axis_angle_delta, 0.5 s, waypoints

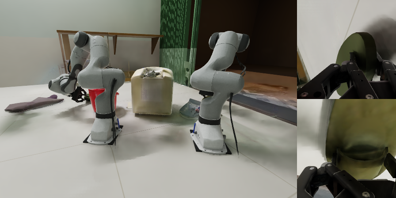R 657 -497 28, 45 -27 -85, 51 86 0, 75. L 464 696 46, 73 -40 -56, -47 30 -83, 31. Camera -761 -46 485, 94 11 -32, 12 -99 0

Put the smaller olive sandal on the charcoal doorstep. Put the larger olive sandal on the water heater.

right rotation: 0.89 -0.30 -0.35 0.2; gripper: 3.5
left position: 0.7 -0.3 2.9; rotation: 0.85 0.05 -0.52 0.3; gripper: 0.0
